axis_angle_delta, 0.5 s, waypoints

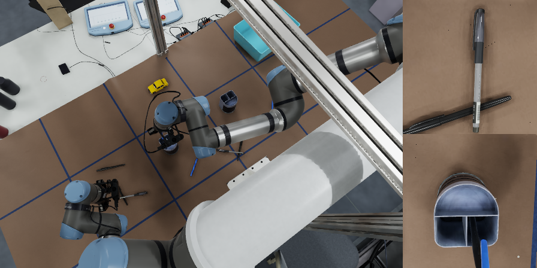R 477 267 253, 25 9 -97, 4 99 10, 7. L 371 634 146, -1 0 -100, -93 38 1, 32. Camera 61 329 1361, 25 -17 -95, -56 -83 0

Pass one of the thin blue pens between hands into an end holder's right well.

right position: 1.0 -1.4 -1.1; rotation: -0.93 0.36 -0.03 6.8; gripper: 0.0
left position: -0.3 -0.9 -1.2; rotation: -0.28 0.84 -0.48 0.1; gripper: 3.2
